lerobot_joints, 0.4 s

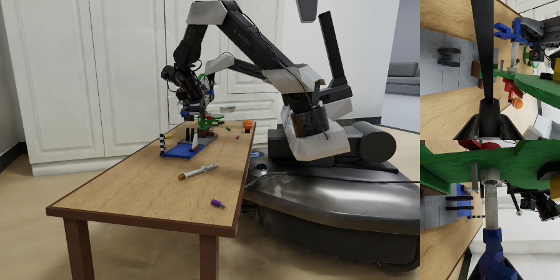R joints 10 144 -79 -50 75 -123, 446 -81 418, 5 100 -8, 1 8 100, 13. L joints -30 122 -82 21 -36 -29, 325 30 455, -17 -70 -69, 4 -70 71, 20. Camera 76 1048 600, 21 -95 -25, -98 -21 0
{"right_j1.pos": 10.2, "right_j2.pos": 143.8, "right_j3.pos": -78.7, "right_j4.pos": -50.3, "right_j5.pos": 75.0, "right_j6.pos": -123.0, "right_grip.pos": 14, "left_j1.pos": -30.2, "left_j2.pos": 122.3, "left_j3.pos": -82.2, "left_j4.pos": 21.0, "left_j5.pos": -36.1, "left_j6.pos": -29.3, "left_grip.pos": 21}

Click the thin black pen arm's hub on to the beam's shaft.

{"right_j1.pos": 10.5, "right_j2.pos": 143.4, "right_j3.pos": -76.8, "right_j4.pos": -52.1, "right_j5.pos": 74.7, "right_j6.pos": -122.7, "right_grip.pos": 0, "left_j1.pos": -30.2, "left_j2.pos": 122.3, "left_j3.pos": -82.2, "left_j4.pos": 21.0, "left_j5.pos": -36.1, "left_j6.pos": -29.3, "left_grip.pos": 0}
